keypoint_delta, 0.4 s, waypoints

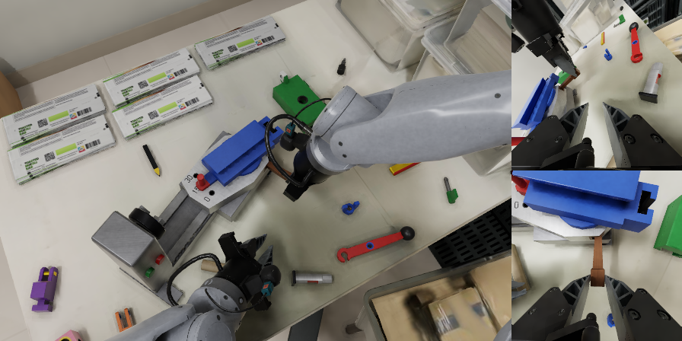R 77 736 358, -22 96 16, 58 0 82, 21. L 14 749 238, 40 54 74, 44 60 -67, 22. Camera 809, 0 89 46, 100 0 0

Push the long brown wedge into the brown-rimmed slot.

R474502516512500517488500483 L501500500501503497497498503
